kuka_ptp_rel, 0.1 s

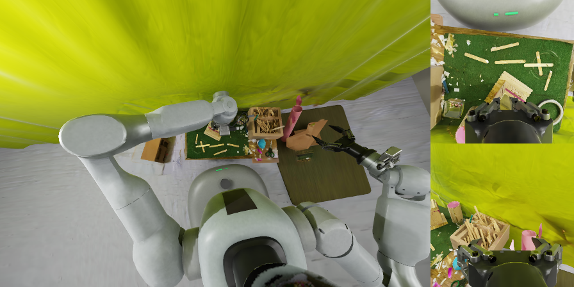R joints -131 52 112 122 51 -33 -52, 299 -466 276, 77 29 -57, 37 -93 2, 97. L joints -51 -73 89 -99 -7 -13 65, 418 -6 152, 5 0 -100, 1 100 0, 18. Camera 210 53 899, 17 -3 -98, -16 -99 0

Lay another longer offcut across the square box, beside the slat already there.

L: PTP_REL {A1 0.88, A2 0.95, A3 -1.01, A4 -2.22, A5 4.51, A6 -4.80, A7 -0.67}
L: GRIP(19.2)
